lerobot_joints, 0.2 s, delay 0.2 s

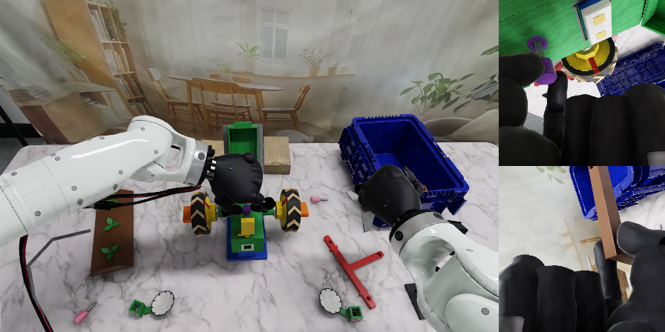R joints -90 -16 58 -133 -101 14 34, 433 -271 251, 44 -37 -81, -89 -31 -34, 12, tips -9 -148 192, 0 -157 183, -30 -137 94, -13 -136 82, 2 -128 80. L joints 24 -56 -9 -78 59 -45 12, 451 -8 189, -16 -5 -99, 30 -95 0, 15, tips -27 155 182, -18 166 177, -29 139 86, -18 136 76, 1 130 70. Camera 86 -10 715, 68 0 -73, -1 -100 0
{"right_j1.pos": -90.2, "right_j2.pos": -16.3, "right_j3.pos": 58.0, "right_j4.pos": -133.0, "right_j5.pos": -100.7, "right_j6.pos": 13.8, "right_j7.pos": 33.7, "right_grip.pos": 13, "right_thumb_x.pos": -8.8, "right_thumb_y.pos": -147.6, "right_thumb_z.pos": 192.0, "right_index_x.pos": -0.2, "right_index_y.pos": -157.4, "right_index_z.pos": 183.2, "right_middle_x.pos": -29.6, "right_middle_y.pos": -137.4, "right_middle_z.pos": 94.5, "right_ring_x.pos": -13.3, "right_ring_y.pos": -136.4, "right_ring_z.pos": 82.4, "right_little_x.pos": 1.9, "right_little_y.pos": -128.4, "right_little_z.pos": 80.1, "left_j1.pos": 24.4, "left_j2.pos": -56.0, "left_j3.pos": -8.6, "left_j4.pos": -78.2, "left_j5.pos": 59.5, "left_j6.pos": -44.7, "left_j7.pos": 11.8, "left_grip.pos": 16, "left_thumb_x.pos": -27.1, "left_thumb_y.pos": 155.0, "left_thumb_z.pos": 182.1, "left_index_x.pos": -17.8, "left_index_y.pos": 166.0, "left_index_z.pos": 176.6, "left_middle_x.pos": -29.0, "left_middle_y.pos": 139.0, "left_middle_z.pos": 85.6, "left_ring_x.pos": -17.9, "left_ring_y.pos": 135.9, "left_ring_z.pos": 75.7, "left_little_x.pos": 0.9, "left_little_y.pos": 130.2, "left_little_z.pos": 69.6}

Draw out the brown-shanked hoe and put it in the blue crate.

{"right_j1.pos": -84.6, "right_j2.pos": -19.9, "right_j3.pos": 61.7, "right_j4.pos": -128.4, "right_j5.pos": -94.3, "right_j6.pos": 11.1, "right_j7.pos": 36.3, "right_grip.pos": 4, "right_thumb_x.pos": -9.1, "right_thumb_y.pos": -147.5, "right_thumb_z.pos": 192.1, "right_index_x.pos": -0.3, "right_index_y.pos": -157.7, "right_index_z.pos": 183.4, "right_middle_x.pos": -29.6, "right_middle_y.pos": -137.4, "right_middle_z.pos": 94.4, "right_ring_x.pos": -13.4, "right_ring_y.pos": -136.4, "right_ring_z.pos": 82.4, "right_little_x.pos": 1.9, "right_little_y.pos": -128.5, "right_little_z.pos": 80.0, "left_j1.pos": 24.4, "left_j2.pos": -56.0, "left_j3.pos": -8.6, "left_j4.pos": -78.2, "left_j5.pos": 59.5, "left_j6.pos": -44.7, "left_j7.pos": 11.8, "left_grip.pos": 7, "left_thumb_x.pos": -27.5, "left_thumb_y.pos": 155.0, "left_thumb_z.pos": 182.2, "left_index_x.pos": -17.9, "left_index_y.pos": 166.2, "left_index_z.pos": 176.8, "left_middle_x.pos": -29.0, "left_middle_y.pos": 139.0, "left_middle_z.pos": 85.6, "left_ring_x.pos": -17.9, "left_ring_y.pos": 135.9, "left_ring_z.pos": 75.7, "left_little_x.pos": 0.9, "left_little_y.pos": 130.2, "left_little_z.pos": 69.6}
